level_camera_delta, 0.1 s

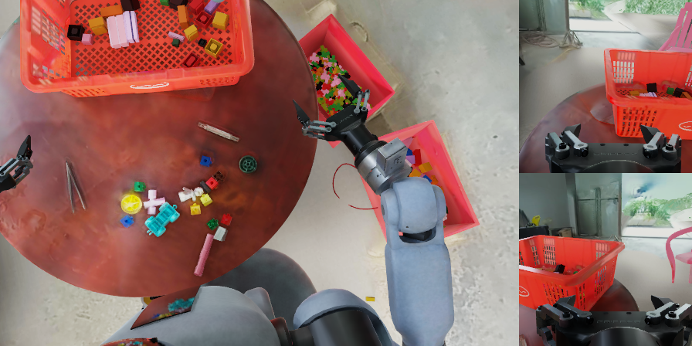R 109 811 321, -50 28 82, 86 2 51, 103. L -480 803 214, -3 48 88, 100 -6 6, 84. Camera 1561, 0 98 18, 100 0 0

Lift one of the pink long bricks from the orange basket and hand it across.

L527487553487499503483
